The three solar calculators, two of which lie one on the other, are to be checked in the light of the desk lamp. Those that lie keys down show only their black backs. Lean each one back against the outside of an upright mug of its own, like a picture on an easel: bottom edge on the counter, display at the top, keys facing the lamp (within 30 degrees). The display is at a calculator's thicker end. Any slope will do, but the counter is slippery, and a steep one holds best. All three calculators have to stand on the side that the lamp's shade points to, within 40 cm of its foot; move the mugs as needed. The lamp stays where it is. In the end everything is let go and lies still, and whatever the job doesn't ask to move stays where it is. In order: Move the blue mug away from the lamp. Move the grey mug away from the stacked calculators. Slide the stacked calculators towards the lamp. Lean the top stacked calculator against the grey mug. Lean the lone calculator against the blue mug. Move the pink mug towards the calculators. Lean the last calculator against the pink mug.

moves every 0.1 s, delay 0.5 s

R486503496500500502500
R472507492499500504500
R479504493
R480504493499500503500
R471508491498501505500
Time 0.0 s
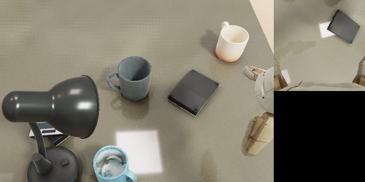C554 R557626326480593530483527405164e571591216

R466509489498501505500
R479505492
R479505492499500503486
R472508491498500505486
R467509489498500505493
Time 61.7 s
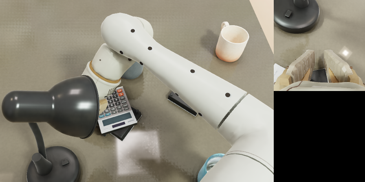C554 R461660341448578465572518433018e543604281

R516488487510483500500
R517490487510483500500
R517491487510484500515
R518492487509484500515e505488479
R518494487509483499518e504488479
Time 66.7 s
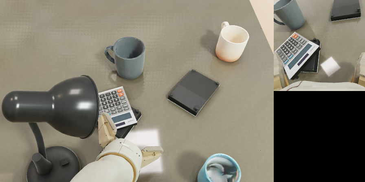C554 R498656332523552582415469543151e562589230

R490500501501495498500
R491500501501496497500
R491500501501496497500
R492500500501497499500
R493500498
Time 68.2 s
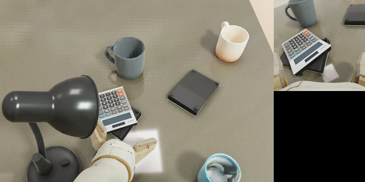C554 R493657336517545588407477530151e560589233

R496502504502496494500
R492504507503492489500
R491508510504490487500
R491508511504489487500
R494509513504489487500
R499508515504488489500
R502508513503491493500
R504506509503495498500
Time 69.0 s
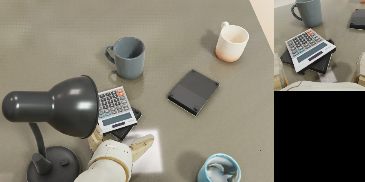C554 R491657337514540591404484522151e560589235

R503503505501498500460
R503502502500500499460
R502500501500500499460
R502500501500500500460
R502501501500500500460
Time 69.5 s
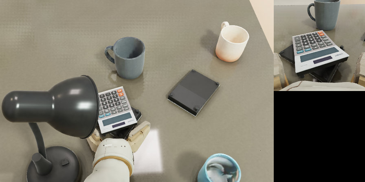C554 R488661343502531595400500502151e558589237

R502501501500500500460
R505493499499504505460
R507485497499507511490
R509481496499509514490
R511482496499509514460
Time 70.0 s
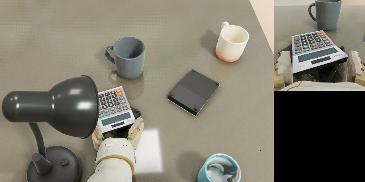C554 R488661344500531595400500500112e559589236

R513484497499510515460
R515485498499510515460
R515486498498509514460
R515487499498509514460
R508491500500506508490
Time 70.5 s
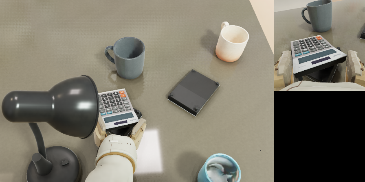C554 R491657343505534594402485510107e561589233

R502496500
hold
R499499500
R499499500
hold
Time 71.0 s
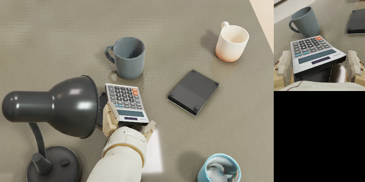C554 R498651342511540591411463527107e565589227

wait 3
R506498499499504507490
R513496499497508513490
R519493500497511515490
R518492500498512515490
R516492501497511515490
R516492501497511515490
R515493502497512515490
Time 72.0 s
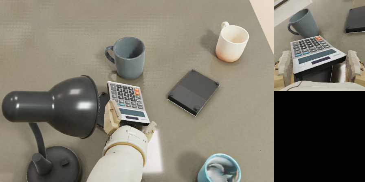C554 R499650342512542590416456532107e565590226

R514493502497512515490
R512494503497512515490
R511494504497512514490
R509495506496512514490
R508496506496512514490
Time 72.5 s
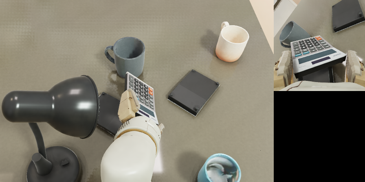C554 R507646342517551584439438550107e568590223

R507496507496512514490
R506496507496513514490
R504497508496513513490
R502497508495513513490
R501497509495513513490
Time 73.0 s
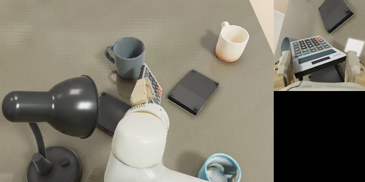C554 R511642344519561577470429564107e568590224

R500498509496513513490
R498499509495513512490
R497498509495513512490
R495499510495513512490
R495499509495514512490
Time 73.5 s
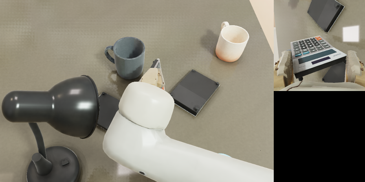C554 R513639348519572567504431572107e565589230

R493499509495514512490
R492498510495513512490
R491498510494513512490
R491499510494514511490
R490500510495514511490
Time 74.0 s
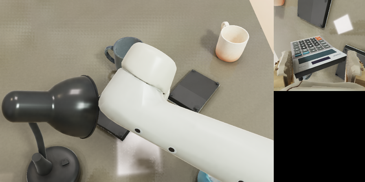C554 R511636352517581556538442572107e561589238

R490500510495513511490
R490499510495514511490
R489499510494514511490
R488499510494514511490
R489500511495514511490
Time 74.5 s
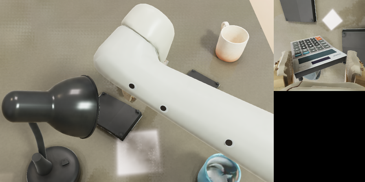C554 R507634356511589544566460563107e556590249

R489500510495514511490
R490500510494514510490
R489501511494514510490
R488502511494514511490
R489502510494514510490
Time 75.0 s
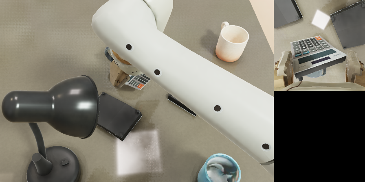C554 R501632361502594534587482545107e550591258

R491502510495515510490e486501511
R490503511495514510490e486501510
R491502510494514510490
R495502507496508506490
R497504507497507504490
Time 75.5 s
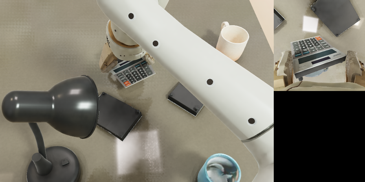C554 R495631366491596525598504521107e544593267

R497503507496510506490
R497504507496509506490
R499504506497508505490
R500504505497507504490e493499501
R500504505497506503490e492498501
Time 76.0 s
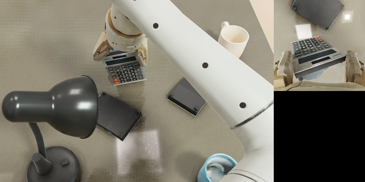C554 R490632370481596519598520498106e539595272

R498504504498505503490
R498505504498505504490
R501504503498504503490
R502503502
hold
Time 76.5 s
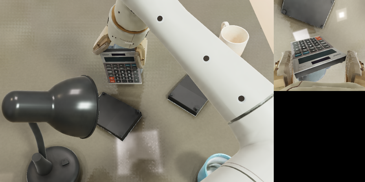C554 R489633372475595516594528482106e537596274

hold
hold
R501504503497506503490
R502508506494511506490
R503510508495509505490
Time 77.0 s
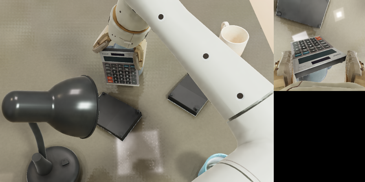C554 R488635373472595515592531476106e536596275

R504509507497506503490
R503507506497505502490
R503505505498504502490
R502505503498503501490
R502504503498503501490e494500501
R501504503
R500505503499502500490
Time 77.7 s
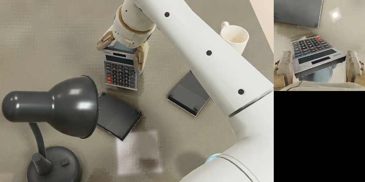C554 R489638376467594513585535461106e535598278

R499505502
R499503501499501501531
R499501500500500501531
R501501501500500500525
R501501500500500499506
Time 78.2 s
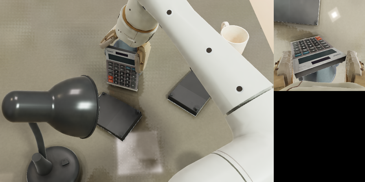C554 R490640378466593512582536455106e534599279

hold
hold
hold
hold
R509493501503500500500
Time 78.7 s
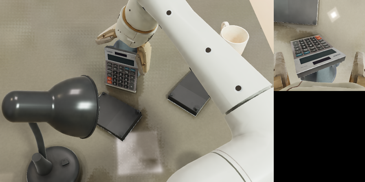C554 R490641379465593512581536454136e534599280

R519486503506500500500
R530489504507501499500
R536497504506501497500
R536500503505501497500
R534503502506501496500
R535506501506501495500
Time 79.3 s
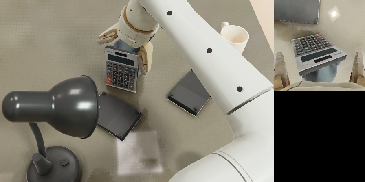C554 R492639379466593514582537455136e535598278

R534506499506502495500
R534508497506503494507
R533510494507502492507
R529509494506502492500
R526510491507504490500
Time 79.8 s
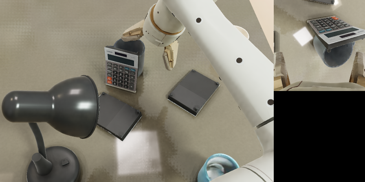C554 R510639382472593525583536458136e543596271

R525514489509505488500
R518513485509505487500
R514510484508505487500
R504505490505502493500
R502504491505502494500
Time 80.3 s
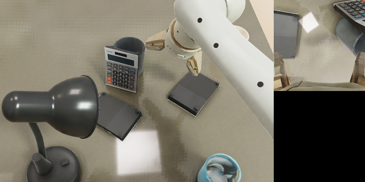C554 R527645381487592537586529458142e550592261

R504507490506504492500
R502507490505503492500
R500503494503501495500
R499503495503501496500
R500504495503502496500
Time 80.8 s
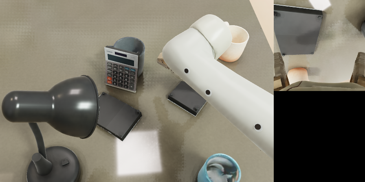C554 R536652375509587549586518453142e557590249

R499504494502501496500
R499503496502501497500
R500503496502501497500
R500503496502501497500
R499502496502501497500
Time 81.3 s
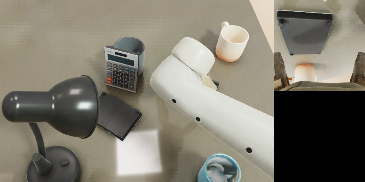C554 R538655372521581555586512450142e559589245

R499502497502501498500
R498501498
hold
hold
hold
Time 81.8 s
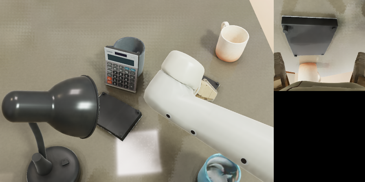C554 R539656370527577558585509448142e560589244

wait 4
R501504495504503495500
R501508489508507491500
R498513486508506490500
R498515487508506489500
R498518493506504490500
R496521498503502492500
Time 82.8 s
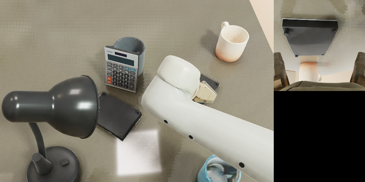C554 R539657369530575559584508446142e560589244

R499515500503501493500
R500507501503500493500
R501503500501500496460
R499503500500500499460
R500502501500500500460
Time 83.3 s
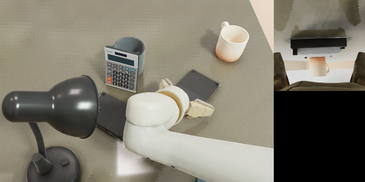C554 R539664364549559565578503438142e557589246

R500502501499500500460
R500502501499500500460
R500502500500500500460
R499490499498502505490
R498479499497503510490
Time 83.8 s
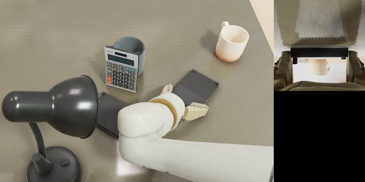C554 R540666364553553567578501437109e554589250

R499470497498504514490
R500469493497505515490
R500479496499503509490
R502491499
R502497500
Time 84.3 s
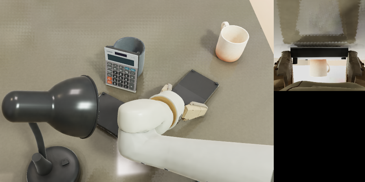C554 R539664364551557564577502437109e555589249

R502497500
R502498500
R502498500
R501498500
hold
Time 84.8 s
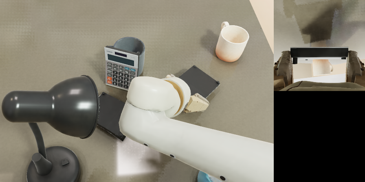C554 R538656362545567560573511433109e559589244

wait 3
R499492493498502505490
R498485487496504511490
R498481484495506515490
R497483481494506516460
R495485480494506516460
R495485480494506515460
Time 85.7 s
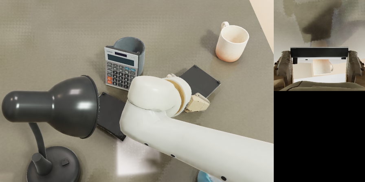C554 R538655361544568559573511432109e559589244

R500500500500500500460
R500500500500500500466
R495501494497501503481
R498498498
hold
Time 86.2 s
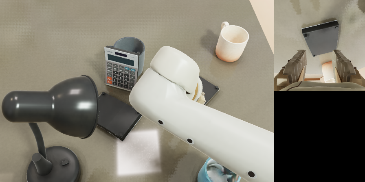C554 R536647352530584546561521424043e563589238

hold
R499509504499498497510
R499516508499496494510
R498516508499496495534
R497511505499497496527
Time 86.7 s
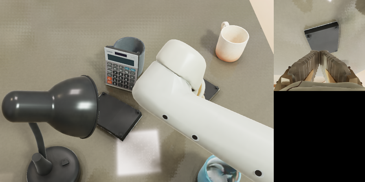C554 R536646351528585545560521423000e564589238

R498508504499498497540
R497509504498498497528
R498509504499497497540
R499509504499497497529
R499508504499498497540
R498509504499498496529
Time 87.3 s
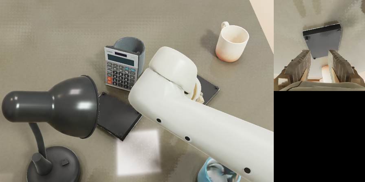C554 R536650353532583545564516425041e562589240

R498507502499498498515
R497506502499498498523
R498506502499499498522
R498507503499499498511
R498507502499498498500
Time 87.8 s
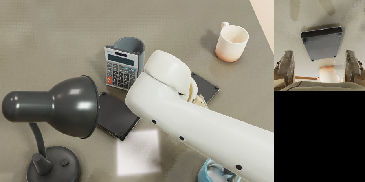C554 R536654355535582545567512427107e561589242

R498507502
R498506503500498498500
R498504502
R498503501
R498502501
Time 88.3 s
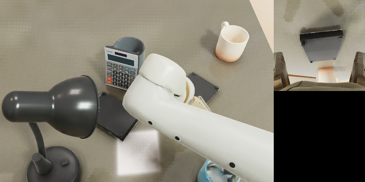C554 R536656356537581545569509428136e559589244

R498502500
R498502500
R498501501
hold
hold
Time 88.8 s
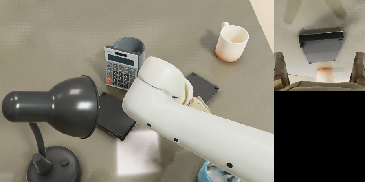C554 R536658357537581546571507430136e559589245

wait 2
R499507503499499498500
R499513506498498496500
R500514505498497495500
R501512503499498497500
R500510500
R500508500499500499500
R501506500
R501506500
R502506499
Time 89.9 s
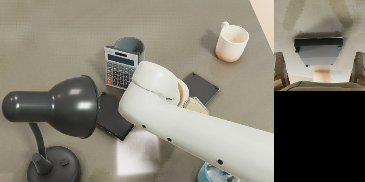C554 R535662359540579546573503432136e557589248

R502506499500500499500
R502505499
R501503499499500499460
R501501500500501499460
R501501500500501500460
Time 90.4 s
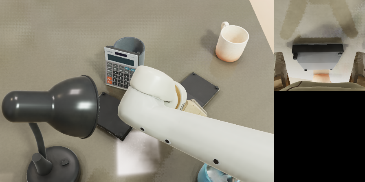C554 R535666359540579546574501433136e556589249

R501501500500500500460
R501501499500500500460
R501501499500500500460
hold
hold
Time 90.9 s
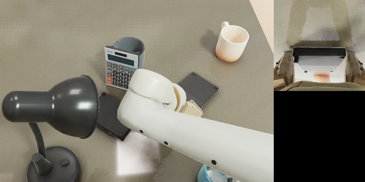C554 R535667359541579545574500433103e555589249

R501491498499501504490
R500481497498502507490
R500470494498504511490
R498465491498505514490
R501476495499503509490
R502490499
R501498500
